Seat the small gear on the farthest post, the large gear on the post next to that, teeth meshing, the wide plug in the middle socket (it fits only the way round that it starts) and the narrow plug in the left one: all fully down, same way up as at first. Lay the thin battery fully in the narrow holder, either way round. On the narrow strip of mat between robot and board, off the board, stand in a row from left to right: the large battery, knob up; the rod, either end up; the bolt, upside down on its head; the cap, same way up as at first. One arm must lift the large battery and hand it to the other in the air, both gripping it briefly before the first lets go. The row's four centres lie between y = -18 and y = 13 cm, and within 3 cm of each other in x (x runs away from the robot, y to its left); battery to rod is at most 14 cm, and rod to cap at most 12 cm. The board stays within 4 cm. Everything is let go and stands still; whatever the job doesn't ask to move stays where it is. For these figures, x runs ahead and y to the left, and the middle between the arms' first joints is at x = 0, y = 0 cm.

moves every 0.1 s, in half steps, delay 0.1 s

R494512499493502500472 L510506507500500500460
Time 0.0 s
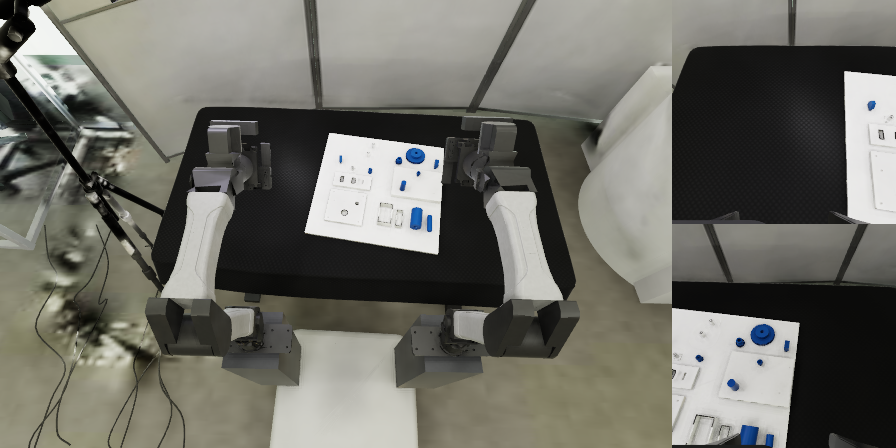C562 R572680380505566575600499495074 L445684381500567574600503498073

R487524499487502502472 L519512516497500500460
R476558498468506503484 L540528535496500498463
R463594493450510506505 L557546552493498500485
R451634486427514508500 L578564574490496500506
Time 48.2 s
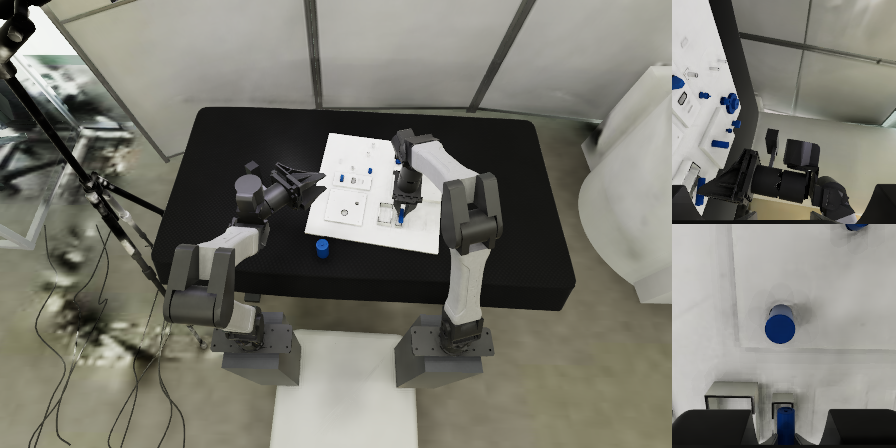C562 R543730380501600502599499483012 L490688382572512569502401516044

R493514490
R493514490
R494512492
R498506494
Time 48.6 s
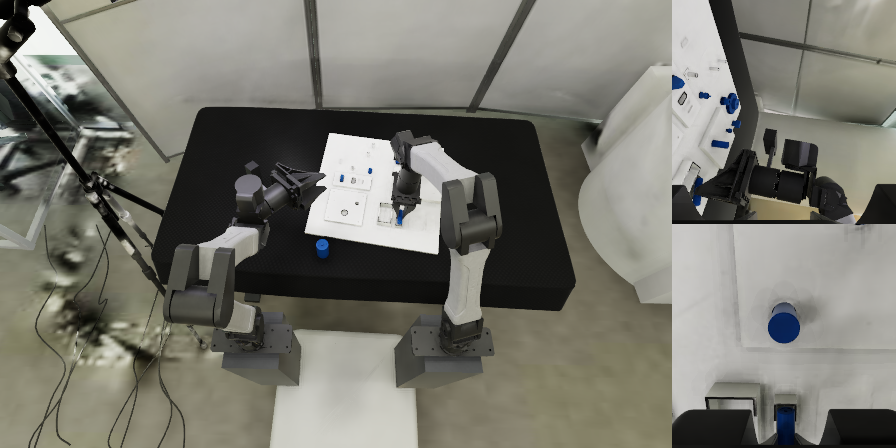C562 R543731379501600501598499482012 L490688382572512569502401516044

hold
hold
hold
hold
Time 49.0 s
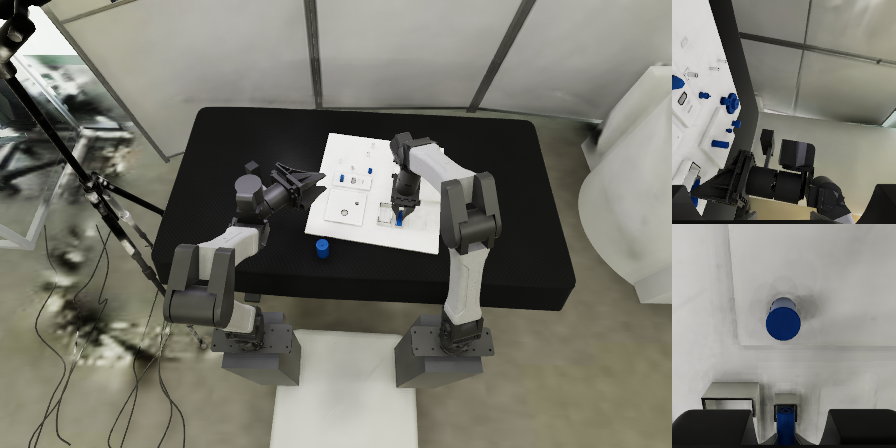C562 R542732379501600501598499482012 L490688382572512569502401516044

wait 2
R501498502
R501500502
R504500505
R507500507
R507500507
R507500510
R505500511
R505500514
R505500514
R506498515
R506498515
R506498515
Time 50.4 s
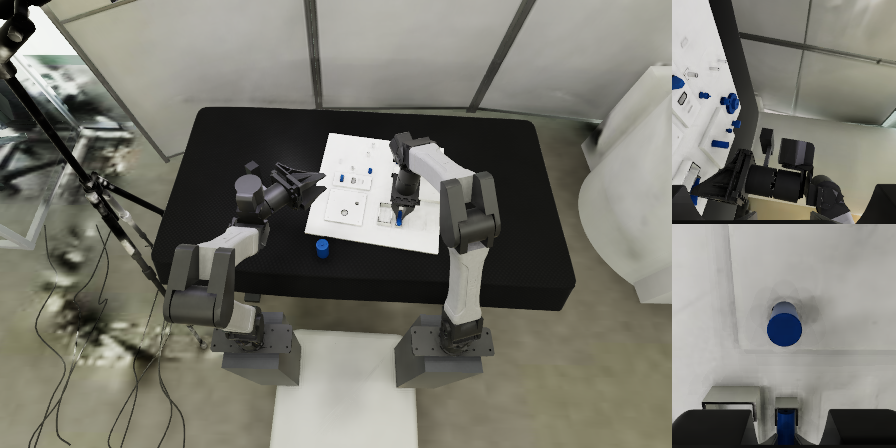C562 R542732379501600501598499481012 L490688382572512569502401516044

R505498511
R504498509
R504496509
R504496509
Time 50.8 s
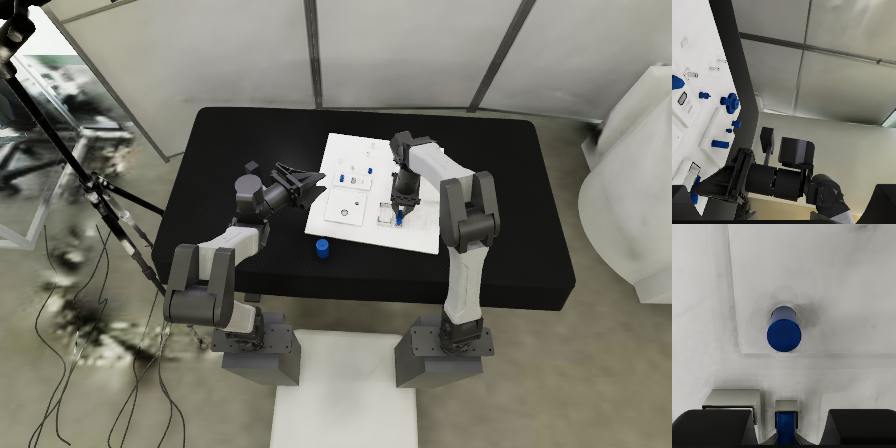C562 R543732380501600501598499481012 L490688382572512569502401516044

R505498506
R504498505
R504500505
R504500505
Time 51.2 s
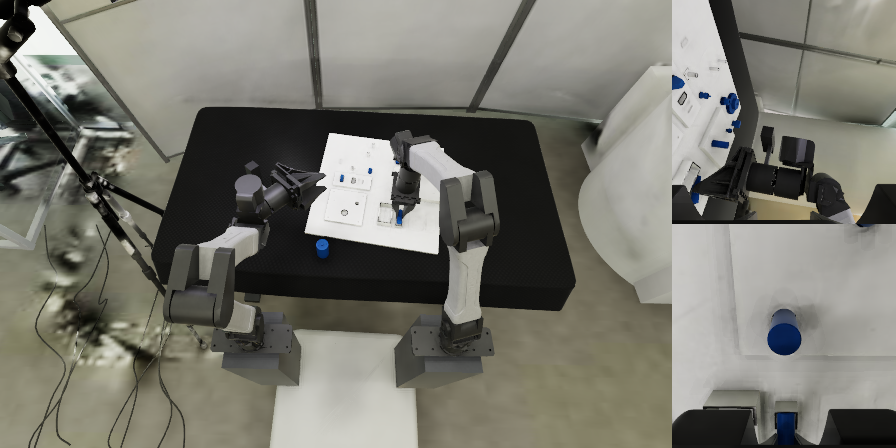C562 R543732380501600500598499482012 L490688382572512569502401516044

R501500504
R501500504
R501500504
R501500504
R501500504
hold
R501500504
R501500504
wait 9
R498500501504500499490
R494500499506500498490
R494502499515500497490
R496502501522500496490
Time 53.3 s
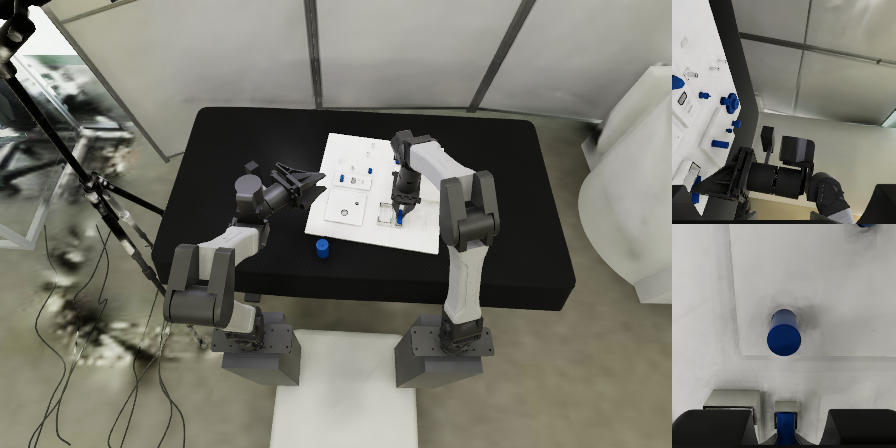C562 R543732380500600501598500482011 L490688382572512569502401516044

R498500504528500495490
R499498506531502492490
R499496506531502492490
R499496508533504491490
